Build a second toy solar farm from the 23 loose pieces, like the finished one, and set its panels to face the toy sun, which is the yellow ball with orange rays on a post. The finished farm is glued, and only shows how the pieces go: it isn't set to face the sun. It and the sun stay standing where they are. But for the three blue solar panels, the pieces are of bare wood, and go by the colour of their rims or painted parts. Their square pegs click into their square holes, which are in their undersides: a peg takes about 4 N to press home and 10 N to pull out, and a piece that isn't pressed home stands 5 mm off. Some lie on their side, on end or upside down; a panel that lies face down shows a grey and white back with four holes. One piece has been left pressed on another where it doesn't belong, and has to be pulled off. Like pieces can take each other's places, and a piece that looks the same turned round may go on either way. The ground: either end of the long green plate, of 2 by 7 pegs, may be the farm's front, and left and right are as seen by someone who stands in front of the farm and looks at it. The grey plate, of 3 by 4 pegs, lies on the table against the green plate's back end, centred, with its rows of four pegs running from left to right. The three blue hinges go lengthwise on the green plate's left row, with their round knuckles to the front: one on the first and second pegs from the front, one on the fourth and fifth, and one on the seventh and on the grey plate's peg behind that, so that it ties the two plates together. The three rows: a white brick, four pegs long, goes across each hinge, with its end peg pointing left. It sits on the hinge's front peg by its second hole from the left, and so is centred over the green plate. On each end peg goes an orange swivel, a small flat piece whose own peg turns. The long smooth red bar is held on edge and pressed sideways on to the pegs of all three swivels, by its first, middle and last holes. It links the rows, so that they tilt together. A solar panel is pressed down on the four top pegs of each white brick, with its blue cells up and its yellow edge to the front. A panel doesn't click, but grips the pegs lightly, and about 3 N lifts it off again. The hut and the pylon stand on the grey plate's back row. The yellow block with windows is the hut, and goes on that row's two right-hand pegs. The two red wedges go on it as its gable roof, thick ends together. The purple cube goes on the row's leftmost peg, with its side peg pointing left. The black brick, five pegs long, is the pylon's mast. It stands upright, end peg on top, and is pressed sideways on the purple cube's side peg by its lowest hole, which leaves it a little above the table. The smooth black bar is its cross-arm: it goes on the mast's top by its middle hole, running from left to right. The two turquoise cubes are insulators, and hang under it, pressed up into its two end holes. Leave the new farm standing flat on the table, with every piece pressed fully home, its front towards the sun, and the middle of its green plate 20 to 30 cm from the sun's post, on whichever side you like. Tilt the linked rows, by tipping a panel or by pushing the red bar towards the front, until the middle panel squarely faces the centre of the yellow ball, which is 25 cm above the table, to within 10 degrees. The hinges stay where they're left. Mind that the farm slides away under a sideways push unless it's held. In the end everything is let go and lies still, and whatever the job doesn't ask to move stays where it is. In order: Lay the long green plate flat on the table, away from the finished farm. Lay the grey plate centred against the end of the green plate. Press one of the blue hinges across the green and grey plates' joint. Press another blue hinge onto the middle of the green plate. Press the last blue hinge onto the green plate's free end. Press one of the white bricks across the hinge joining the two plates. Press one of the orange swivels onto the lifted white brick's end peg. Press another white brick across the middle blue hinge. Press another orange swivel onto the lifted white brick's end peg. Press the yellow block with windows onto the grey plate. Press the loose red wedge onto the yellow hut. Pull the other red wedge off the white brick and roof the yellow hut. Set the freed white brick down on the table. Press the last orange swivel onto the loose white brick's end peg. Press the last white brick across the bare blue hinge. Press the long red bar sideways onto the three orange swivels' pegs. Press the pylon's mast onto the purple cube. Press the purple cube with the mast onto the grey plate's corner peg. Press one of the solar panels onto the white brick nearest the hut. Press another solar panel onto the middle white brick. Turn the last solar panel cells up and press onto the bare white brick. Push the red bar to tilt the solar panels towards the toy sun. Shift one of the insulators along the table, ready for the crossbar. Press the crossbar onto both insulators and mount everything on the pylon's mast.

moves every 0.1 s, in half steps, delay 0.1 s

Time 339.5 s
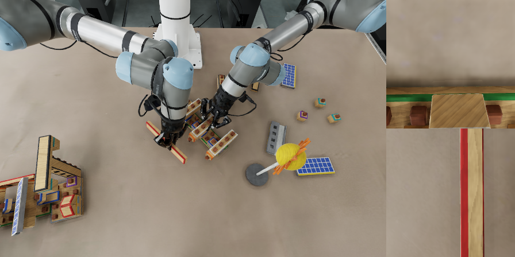C564 R487661308492597477572521566017 L517662331463586466567500426032

R608512499544504486490
R583506507531502490490
R552502506519502493490
R529500506510502498490
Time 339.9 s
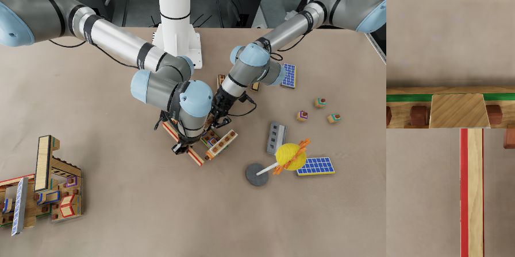C564 R502664308498600498574503567017 L517662331463586466567500426032

R514498502
R506498499
R501498497
hold
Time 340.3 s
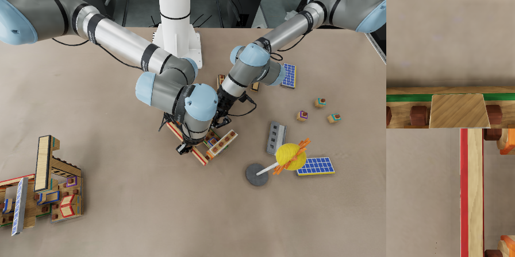C564 R504664309499600501574500567017 L517662331463586466567500426032

R498498496
R498498496
hold
hold
hold
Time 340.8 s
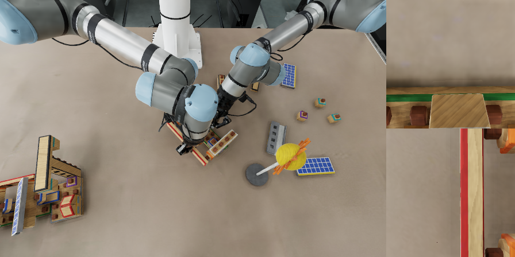C564 R504664309499600501575500567017 L517662331463586466567500426032

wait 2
R501500502
R504500503
R504500505
R505500506
R508500507
R508500507
R509500509
R510502511
R509502509
R509502509
R509500509
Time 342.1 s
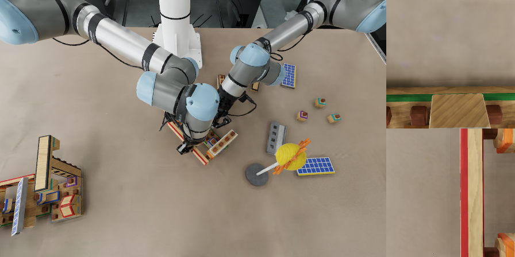C564 R505664309499600501575501567017 L517662331463586466567500426032

R509500509
R506502508
R506502508
R505502506
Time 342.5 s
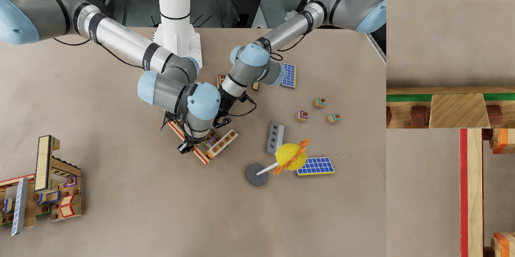C564 R506663310499600501575500567017 L517662331463586466567500426032

R504502505
R503502505
R502502504
hold
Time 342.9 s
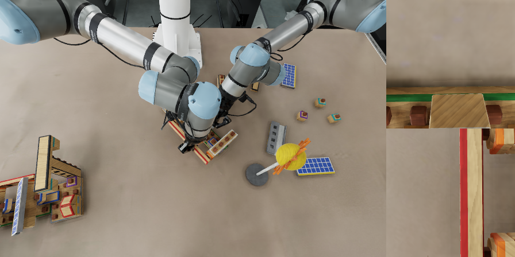C564 R506663310499600500575501567017 L517662331463586466567500426032

hold
R502502504
R504502505
R505502506
R508502507
R508502507
R509502509
R509502509
R509502509501500497490
R509502509
R509504509
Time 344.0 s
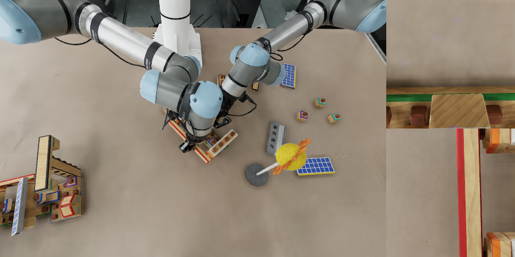C564 R507664311499600500575501566017 L517662331463586466567500426032

R511504510
R511504510
R511504510
R500500500500500500490
hold
R493494499
R490492498
R488492499
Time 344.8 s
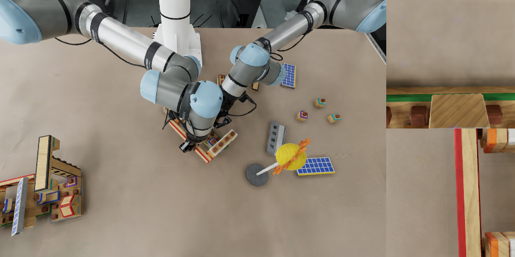C564 R507663311499600500575501566017 L517662331463586466567500426032

R489494496
R490496494
R494498492
R496498491
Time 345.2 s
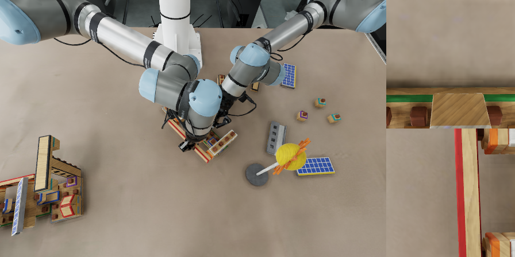C564 R506663311499600500575501566017 L517662331462586466567500426032

R496498491
R496498491
R498498490
R498498490
R498498492
R497496493
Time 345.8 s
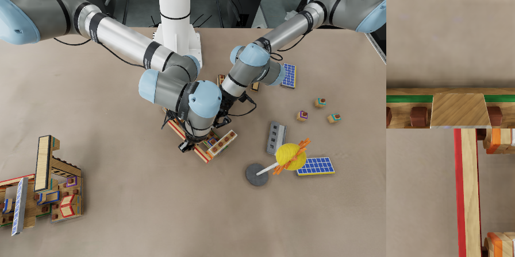C564 R506663311499600501575500566017 L517662331462586466567500426032

R497496495
R498496496
R498498496
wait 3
R498498496
R498498496
R497498495
R495498494
R495498494
R495498494
R497498495
R499498498
R502498499
R504500503
R506500504
R507500506
R510500506
R510500506
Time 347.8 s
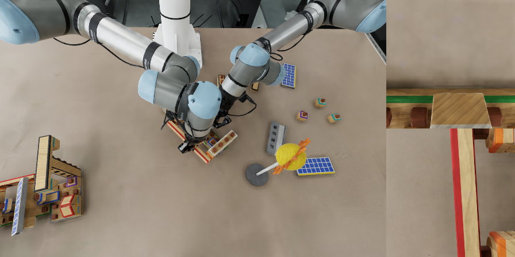C564 R506663310499600501575500566017 L517662331463586466567500426032

R511500508
R511500508
R511500508501498497490
R511500510
R512502512
R514502511
R515502513
R515502513
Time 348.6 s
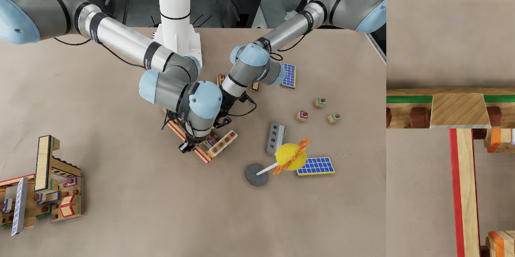C564 R506663310499600500575501566017 L518662331463586466567500426032

R516500515
R516500515
R517500516
R517500516
R518500518
R519502517503498496490
R500500500500500500490
hold
R497498499
hold
R496498500
R496498500
R496498500
R495500498
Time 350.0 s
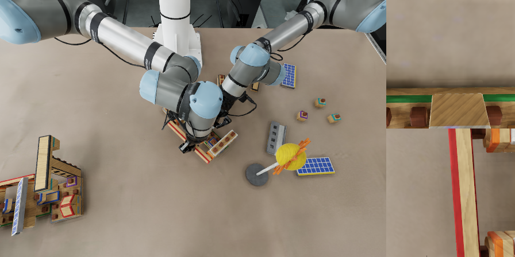C564 R507663310499600500575501566017 L518663331463586466567500426032

R495500498
R494500496
R495502498
R495502498
R495502498
R495502498
R495502498
R495502498
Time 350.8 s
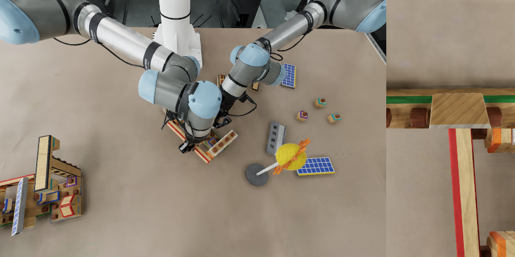C564 R506663310499600500575500566017 L518662331463586466567500426032

R497502499
R497502499
R495502498
R494502496
R491502495
R490502494
R488502494
R488502493
R488502493
R488502493
R487504491
R487504491
R488504493
R488504493
R488504494
R490504494
R490504494
R490504494
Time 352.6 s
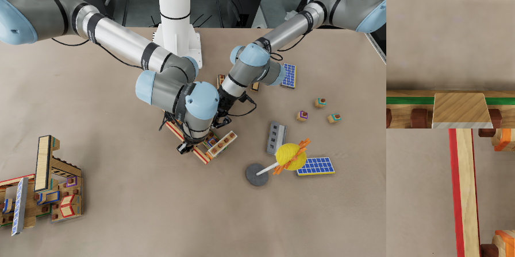C564 R505662309500600500575500567017 L517662331463586466567500426032

R490504494
R490504494
R490504494
R491504495
R491504495
R491504495
R491506495
R489508496497502499490
R491508495
R492510497495502498490
R493510499
R494510501
R495512503496500500490
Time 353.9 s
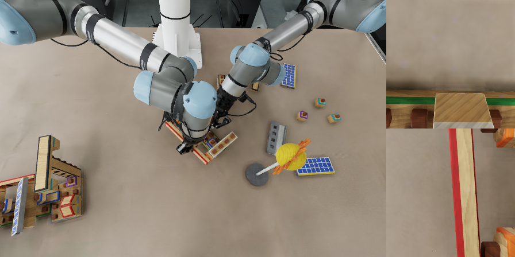C564 R505662309501600499575500566017 L517662331463586466567500426032

R495510504
R496510506
R499510507
R499508507
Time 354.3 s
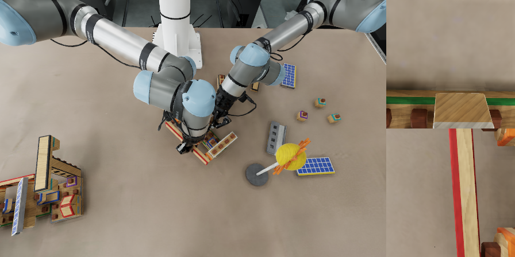C564 R505663309502600497575500566017 L517662331463586466567500426032

R499508507
R499508507
R499508507
R499508507
R499508507
R499508507
R498508505
R498508505
R498508505
R498508505
R499508507 L501500502502500499514
R500510509 L501500502502500499509
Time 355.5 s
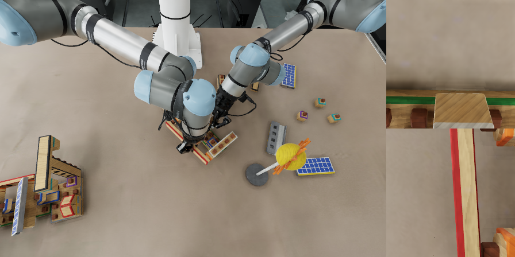C564 R505663309502600497575501566017 L517662331463586466567500426032

R502510510 L501502502502500499509
R503512512504500503490 L501502502502500499509
R503512512 L500500500500500500506
R503510512
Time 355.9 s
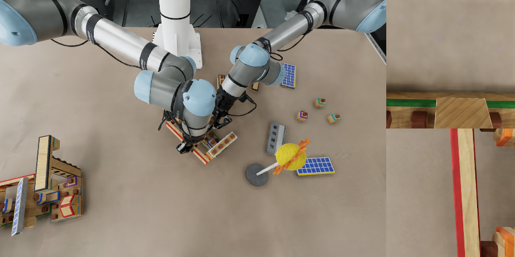C564 R505663309501600497575501566017 L518663331463587467567500426041

R506506513
R505506511
R505506511
R505506511
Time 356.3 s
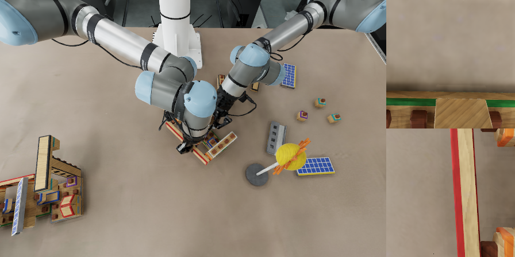C564 R505664309501600498575501566017 L518663331463587467567500426041

R504504509
R504504509
R504504509
R503504507
R503504507
R503504507
R503504507 L500500500500500500460
R503504507 L500500500500500500460
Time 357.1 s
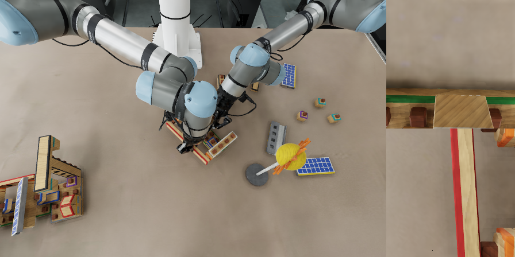C564 R505664309500600498575501566017 L518663331463587466567500426041

R503504507 L500500500500500500460
R503504507
R502502508 L500500500500500500468
R500500509503502501490 L500500500500500500468
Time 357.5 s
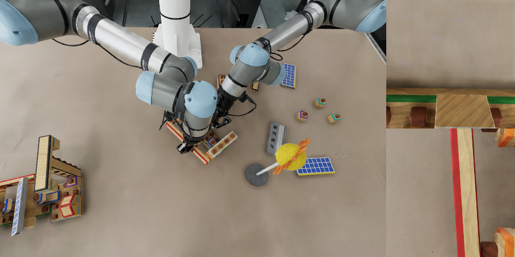C564 R505664309500600498575501566017 L517663331463586466567500426032

R500500509 L500500500500500500468
R498498510504504503490
R498498510504504503490
R498496510504504505490
R499498507
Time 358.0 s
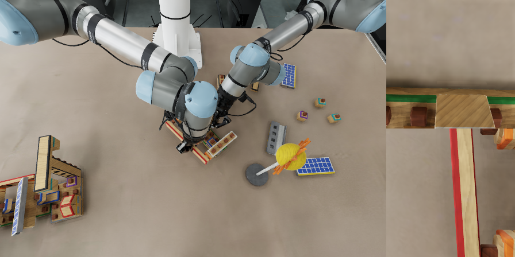C564 R505664310499600499576501565017 L517663331463586466567500426032

R501498506
R503498505
R504500505
R504500505
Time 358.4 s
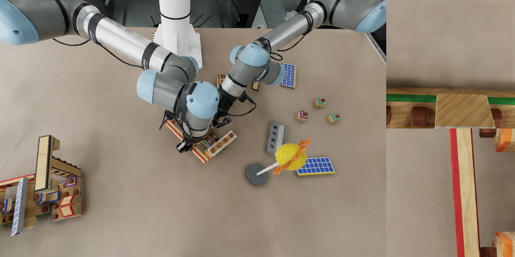C564 R504664310498600500576502565017 L517662331463586466567500426032

R504500505
R504500505
R504500505
R504500505
R504500505
R504500505
R504500505
R504500503
R503500501
R504500498
R504500498
R504500498
hold
R504498498502500499490
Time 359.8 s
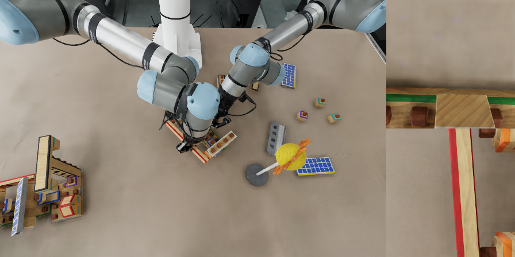C564 R504664310498600501576501564017 L517663331463586466567500426032

hold
R502496499503500501490
R502496499
R502496499
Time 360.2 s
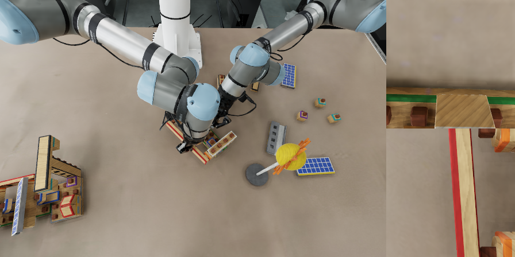C564 R504664310498600501577501564017 L517663331463586466567500426032

R502496499504500503490
hold
hold
hold
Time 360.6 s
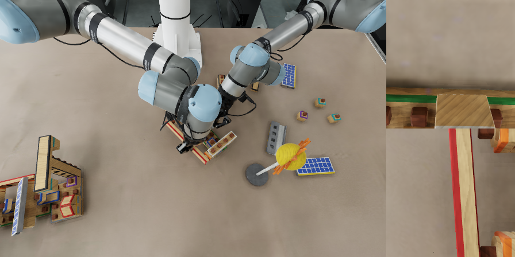C564 R504663310497600503576501564017 L517663331463586466567500426032

hold
hold
hold
hold
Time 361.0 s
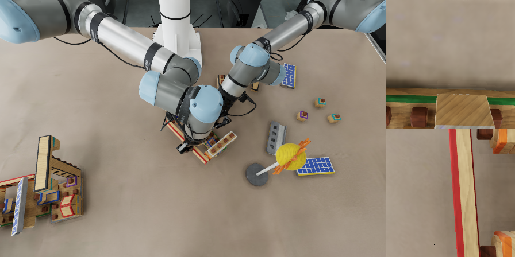C564 R505663310496600503576501564017 L517663331463586466567500426032

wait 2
R501500502
R499502503
hold
R499504503
R499504503
R499504503499500498490
R499506503
R497506504497500499490
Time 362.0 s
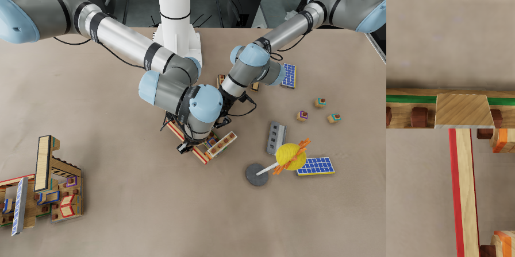C564 R505663310497600503577501564017 L518663331463586466567500426032

R497506504
R497506504
R497506504
R497504504
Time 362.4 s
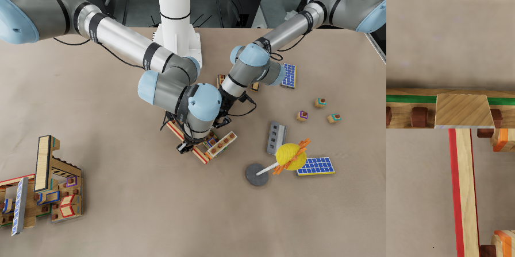C564 R505663310497600502576501564017 L517663331463586466567500426032

R499504503
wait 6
R500502500
R502502499
R502500499
R503500496
R503498496
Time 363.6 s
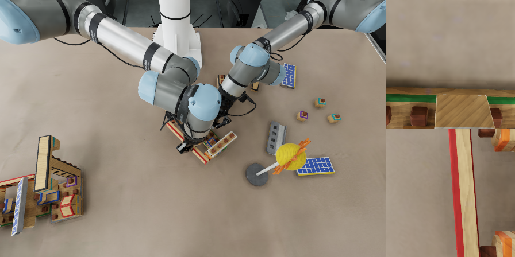C564 R505664310497600501577501564017 L517663331463586466567500426032

R505498496
R505498496
R505498496
R505496496
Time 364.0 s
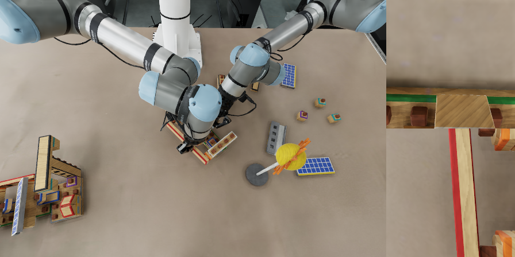C564 R505664310497600502577501564017 L517663331463586466567500426032

R505496496
R504496498
R504496498
R504494498
R504494498
R504494498
R504494498
R504494498
R505496497
R505496497
R505496497
R507496497
R507494497
